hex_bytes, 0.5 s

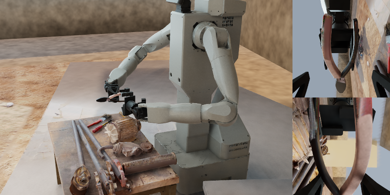R -183 671 1836, 25 2 -97, 1 -100 -2, 51. L -136 673 1793, -52 0 85, 0 100 0, 89. Camera 889, 0 34 94, 100 0 0

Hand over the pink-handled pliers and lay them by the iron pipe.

7FE7FD7FC8007FF801E6882E7F983A8078067FB036
